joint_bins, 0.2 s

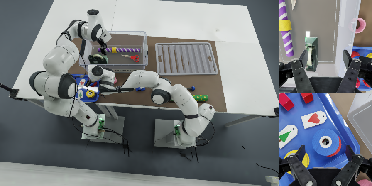R joints 52 60 33 -54 -44 135 25, 304 444 87, 21 45 -87, 90 -43 0, 88. L joints -37 -11 21 -116 3 107 70, 501 316 251, 0 0 -100, -99 -11 0, 72. Camera -240 -4 1171, 39 2 -92, 7 -100 1

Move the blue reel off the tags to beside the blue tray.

128 129 128 130 128 128 128 253 128 128 128 128 128 128 128 210
